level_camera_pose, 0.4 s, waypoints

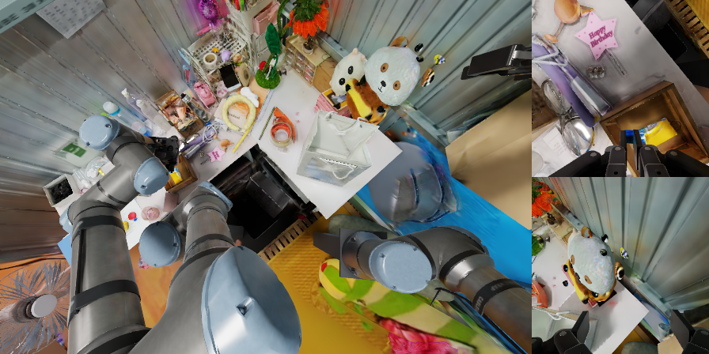R 387 332 266, 3 88 48, 100 0 -8, 87. L -375 677 224, 0 99 11, 1 11 -99, 11. Camera 735, -6 97 23, 100 6 0
R597583316503588548600500492087 L406669306500599511501511401011

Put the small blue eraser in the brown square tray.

L406681306500599511501511401000
